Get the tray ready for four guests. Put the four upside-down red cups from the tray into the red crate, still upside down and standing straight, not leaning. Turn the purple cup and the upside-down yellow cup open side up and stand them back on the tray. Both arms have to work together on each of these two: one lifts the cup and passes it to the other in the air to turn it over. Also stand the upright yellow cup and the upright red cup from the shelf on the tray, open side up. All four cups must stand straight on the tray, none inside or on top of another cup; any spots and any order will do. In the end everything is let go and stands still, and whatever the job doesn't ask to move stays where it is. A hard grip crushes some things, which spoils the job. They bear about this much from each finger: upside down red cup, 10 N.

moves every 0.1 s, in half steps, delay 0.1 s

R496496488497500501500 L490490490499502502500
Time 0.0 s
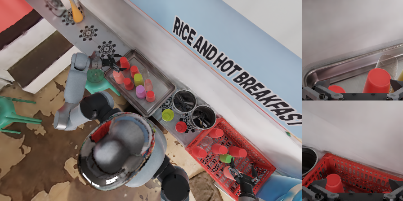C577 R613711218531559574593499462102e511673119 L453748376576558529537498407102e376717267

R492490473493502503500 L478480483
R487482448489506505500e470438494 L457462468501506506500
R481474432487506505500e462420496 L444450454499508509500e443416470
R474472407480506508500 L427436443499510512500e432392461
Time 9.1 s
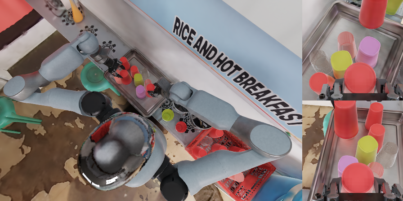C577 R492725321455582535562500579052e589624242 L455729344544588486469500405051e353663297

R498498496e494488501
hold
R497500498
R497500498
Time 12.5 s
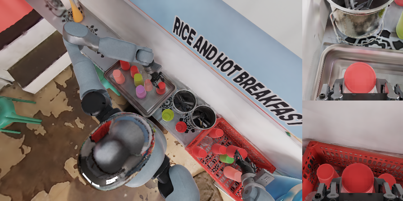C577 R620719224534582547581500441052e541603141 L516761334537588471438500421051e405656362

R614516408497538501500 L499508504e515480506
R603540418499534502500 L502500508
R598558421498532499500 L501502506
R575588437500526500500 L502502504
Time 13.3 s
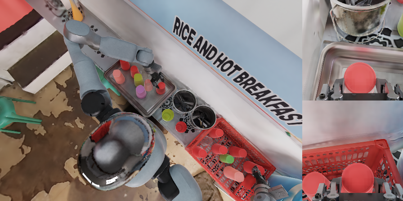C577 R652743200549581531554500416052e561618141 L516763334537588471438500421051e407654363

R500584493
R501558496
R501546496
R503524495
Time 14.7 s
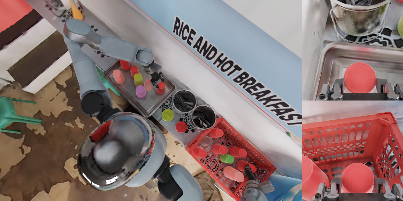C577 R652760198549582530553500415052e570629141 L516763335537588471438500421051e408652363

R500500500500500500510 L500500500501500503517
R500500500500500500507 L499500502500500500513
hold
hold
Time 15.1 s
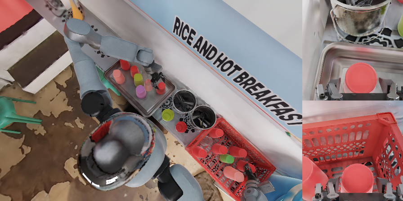C577 R652760198549582530553500415061e570629141 L516763335537588471438500421067e408652363

hold
hold
R500480500 L492492504500498500500
R500462500 L483484510
R499424504 L469468517500494500500
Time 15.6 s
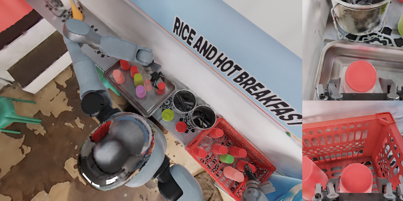C577 R652759198548582529553499415061e568627141 L515762336537589471439500421068e406652362

R498398511500498500500 L459460521500492500500
R482396529501488498500 L446450529500490500500
R463412547501482498500 L436444536500490500500
R429450572497472501500e474446521 L429446543499486497500
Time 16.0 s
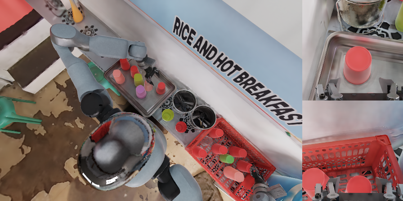C577 R650741200547582531556499417061e561616142 L505754342537589474444499417068e392654355

R411474594497464501500e487458523 L425450546499486497500
R396496603498460503500 L422466551499486497500
R396498603499460502500 L421476555501484498500
R396498606499458502500 L414492558501482498500
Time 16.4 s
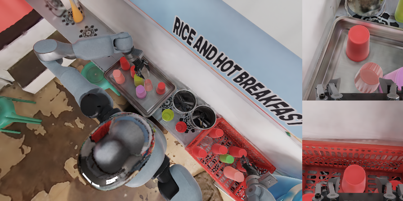C577 R633737218539583540575498433061e559609145 L488746351540589477452499412068e375662340

R393498606497458501500 L416498559501482498500
R396500606497460501500e523500516 L416506556501484498500
R393500606499460502500e530508516 L417508554501484498500
R393502604498458503500 L428510548500486500500
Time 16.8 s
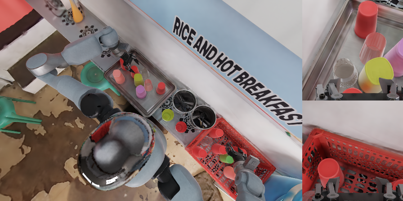C577 R614736238526584547590496457061e562610147 L471746362543589482462500408068e365670326

R393500604498458503500 L441508540500488500500
R394498605499458502500 L459506528500492500500
R394496605500458500500 L470506518
R394498605499460502500 L488502511e497482498
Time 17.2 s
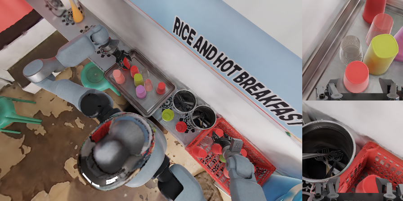C577 R593737257511586551599496485061e571617150 L460748369544589485468500405068e362672320

R394498605499460502500e581532570 L494500505e497478501
R395496607501458503500e576474622
R392502598496456499500
R394504597494458501500
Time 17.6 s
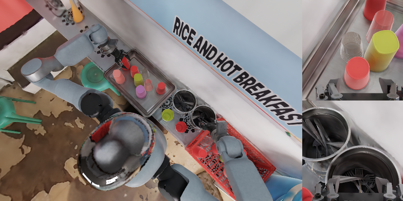C577 R573736278497586551599496513061e585622165 L459748370544589485469500405068e361669320

R396502599496458499500
R399502598497458501500
R397502597497458501500 Le499482502
R402508598497458501500 Le498478503
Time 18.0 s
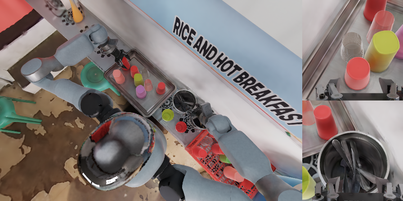C577 R553736297482587546591497540061e592615197 L459748370544589485469500405068e361669320

R402512600497458501500
R405524600496460499500
R404530601498460499500
R415534589498466499500
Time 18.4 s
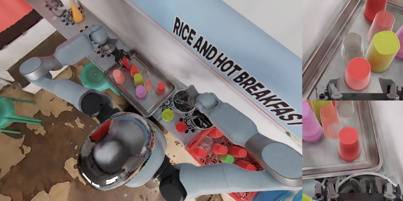C577 R534740316470588536576499565061e590615227 L459748370544589486469500405068e361667320

R425534577498472499500
R448526554500480500500e493552568
R464520538499486502500e506552538 Le501484503
R483510518499494502500 Le499484502
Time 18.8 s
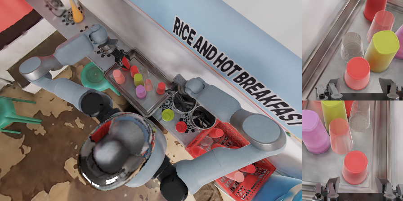C577 R521746329465589530563499578061e585622247 L459748370544589485469500405068e361667320

R492502509
hold
hold
hold
hold
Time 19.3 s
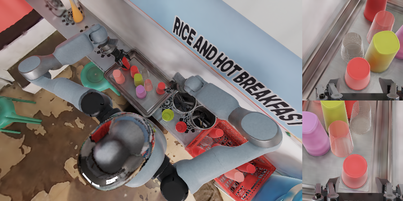C577 R520747330464589529562499579061e586625248 L459748370544589486469500405068e361665320

hold
hold
hold
R489516505500500500506 L511516498
R480532511500500500506 L521534495
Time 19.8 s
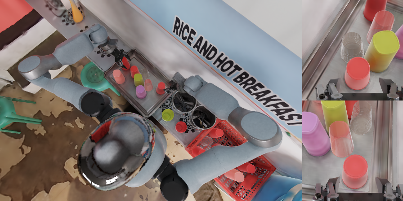C577 R519747331464589529561499579062e585627249 L459748370544589486469500405068e362665321

R469556517499500502505 L526558486
R466570525e503580538 L531572483
R473562518e508580527 L524562483
R478544514 L515546486
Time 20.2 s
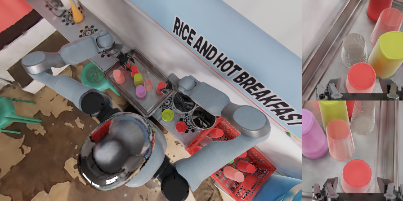C577 R514758334464589529561499579067e585635256 L466759369544588486469501405068e364663326

R490518510 L506522495
R497506505 L499508497
hold
hold
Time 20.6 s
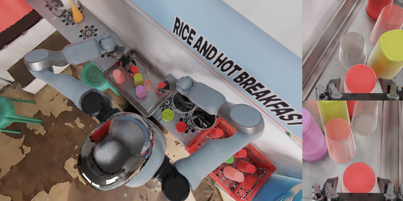C577 R512762335463589529561500579067e585641258 L467763368544589486469500405068e366663329

hold
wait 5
R500502500500500500482 L501502498500500500481
R500504500500500500482 L501504498500500500481
R500502500500500500487 L500502500500500500486
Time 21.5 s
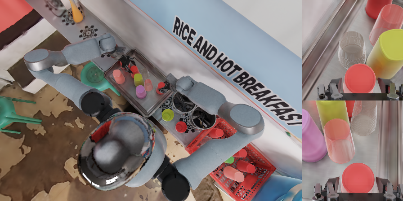C577 R512762335463588529561500579058e585641258 L467763368544589485469500405058e366663329

Re505510496
Re505510496
hold
L500500500500500500507
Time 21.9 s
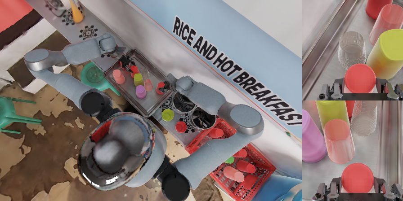C577 R512762336463588529561500579051e585642257 L467763368544589485469500405052e366663329

hold
R501484498 L500486500
R501468498 L500470500
R499436502 L503440502
R499414502 L506420502
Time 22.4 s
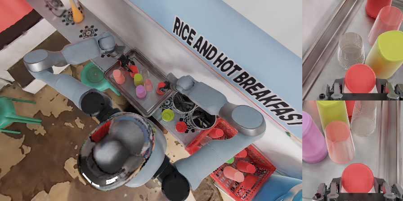C577 R512758335463589528562500579051e586639256 L466760367543589485469499405052e365663328

R499390504 L507398505
R498378503 L505386503
R498386503 L507394505
R499402504 L507410505
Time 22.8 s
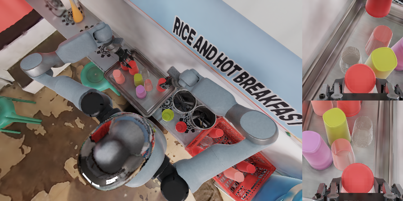C577 R512738335463589528562500579051e585627250 L466740367543589484469498405052e363665324

R500432500e479440481 L503438502
R501452503e475446487 L505456503
R503480499 L503478499e498484499
R501494498 L503490502e497482498
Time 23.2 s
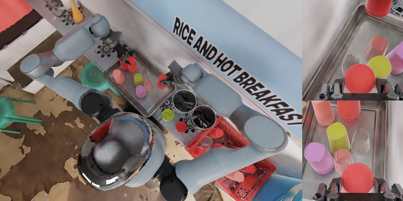C577 R512725336463588529562500579051e582617246 L467729367544589485469499405052e363665324

hold
hold
hold
hold
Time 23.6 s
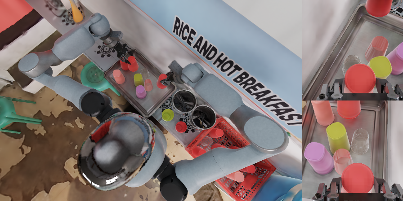C577 R512725336463588529562500579051e582616245 L467728368544589485469499405052e363664324

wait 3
R509494484500504500500 L504490498
R518488471500510500500 L506480495499502497500
R538478444500518500500 L524480483498510496500
R553472422500524500500e508444404 L540484474497516493500
R566472400500530500500e503434376 L559490460496522492500e521484536
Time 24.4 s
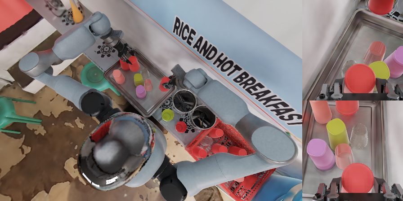C577 R517721328466588532569500573051e585613236 L471725365545588483465500406052e364663326

R574476388499532497500 L566498453494526491500e527482542
R574484381498534499500 L575502447496526492500
R572488380500536500500e495478344 L578502447497524493500
R572494380500536500500e481484339 L580504441498522496500
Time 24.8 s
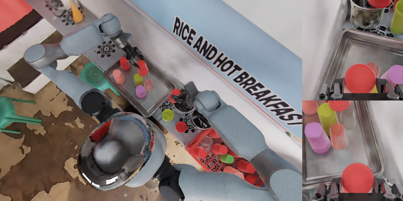C577 R532717307475589539584500554051e586606208 L485724356547584472449500414052e371661335

R574498381500536500500 L578504442500518500500
R571500382500536500500 L574504444502512504500
R570500383502536501500e460550318 L572502445503510507500
R568498387502536501500e438568317 L562508453504506508500
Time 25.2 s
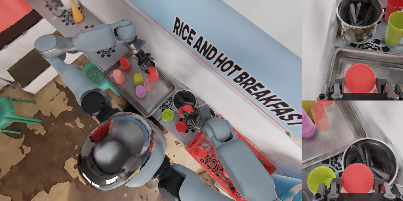C577 R547717284486589544595499531051e582609174 L501724345543584468440500420052e382659347

R570498388501536503500 L553512461505502506500
R569496392503536502500 L540534469505500506500
R576498389502538501500e335464401 L534556472503500507500
R580498380502540501500e309416447 L522578479501500506500
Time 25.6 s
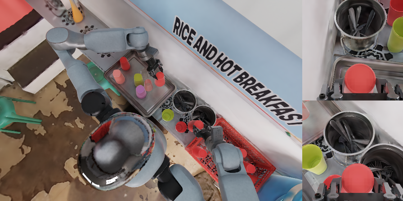C577 R561717262496589546600500509051e563616145 L512729338540587471439501421052e393657355

R588498371499544497500 L516590484501500506500e537490520
R586500375498542499500 L505594489e534486518
R581500381500540500500e383440526 L502590497
R587500380498540499500e409444537 L498580503
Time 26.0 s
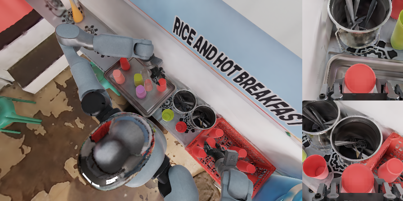C577 R576716239508588547598500482051e532603139 L516746334538588471438500421052e400656360

R584504373496540499500 L496572502
R581512378498538499500 L497556505e524490511
R580520383500538500500 L495546504e525484510
R571548393500534500500 L497532508
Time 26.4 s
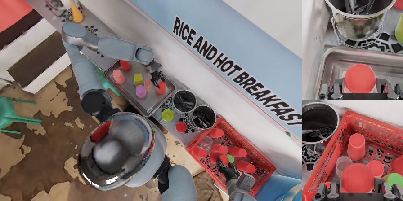C577 R592718216520589542590500457051e521597143 L516758334537588471438500421052e404657361

R567568403500530500500 L497528505
R544596428499522502500e576526484 L498516503
R534612443499518502500e592536486 L496510502
R511622469501510503500 L499504504e509482504
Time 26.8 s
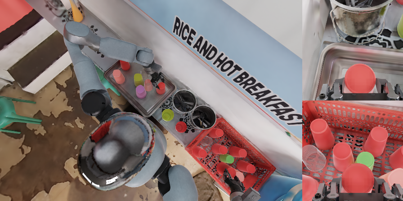C577 R604732200529588538581499441051e529601140 L516762334537588471439500421052e406656362

R505622479 L498502503e511480502
R498600492 L497500508
R497580493 L497502505
R501558496e551530503 L498502503
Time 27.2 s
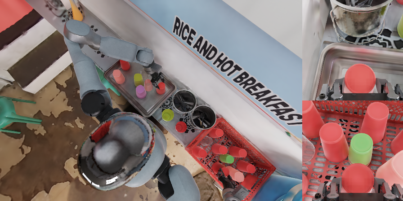C577 R606753197529588537579500439051e546612136 L516763334537588471439500421052e407654363

R498546496e543522505
R499526494
R501510496
R502502494
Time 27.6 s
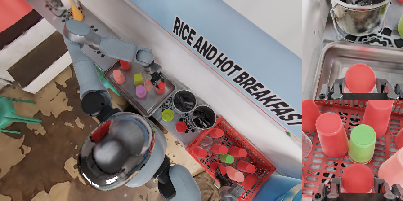C577 R605760197529588537579500439051e552616136 L516763335537588471439500421052e407654363

R501502496
R501502496
R501502496
hold
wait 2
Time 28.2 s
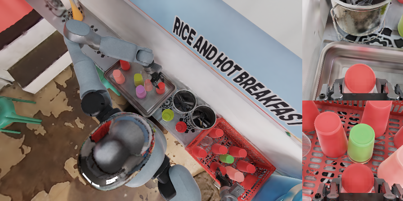C577 R606761196529588537579500439051e552616137 L516763335537588471439500421052e408654363

hold
R500500500500500500511 L500500500502500501517
R500500500500500500511 L500500500502500501517
R500500500500500500508 L500500500500500500513
hold
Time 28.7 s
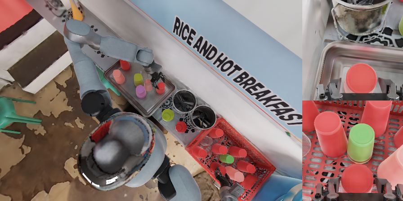C577 R606761196529588537579500439060e552616137 L516763335537589472439500421067e408654363

hold
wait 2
R500482500 L491494503
R500464500 L482488509500498500500
R499426504 L471476521500494500500
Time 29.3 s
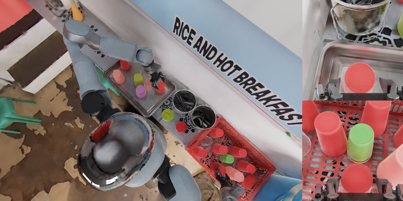C577 R605760196529588537579500439061e552615137 L515762335537588471439500421068e407654362

R498402511500498500500 L460470526500492500500
R489402531503484499500 L447462539501490498500
R475414551506470499500e455448530 L437458542501488498500
R460446569507456500500e489470524 L431456547500486500500
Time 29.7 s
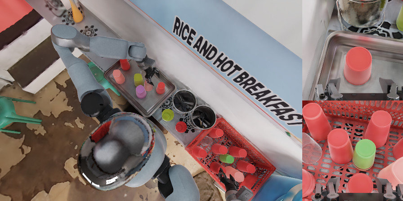C577 R603742199525588540583501445061e540604140 L505756342539588474444500417068e393655355

R450474580507448500500 L428456548500486500500
R445492588508446503500 L428460555501484498500
R442496591509444504500 L427464557501484498500
R442498596511442502500 L423472559501484498500
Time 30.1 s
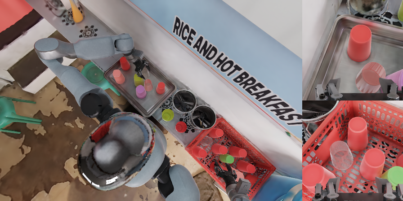C577 R593737215508586550598504478061e543603142 L489748351540589477453499412068e376661341

R444498595509442501500 L423480563503484499500
R441498600509442501500e573544504 L420490564501484498500
R439498604511444502500e580556507 L420494564501482498500
R433498609511444502500 L414502565502482501500
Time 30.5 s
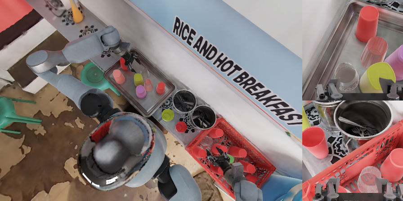C577 R581737233485583554598505520061e556613141 L473745363543588482462499407068e366667328

R431498615509444501500 L414504562502482501500
R426494622509448501500 L414506562501482498500
R427492624509452501500 L413508564500482500500
R426490626509458501500 L414508562500482500500
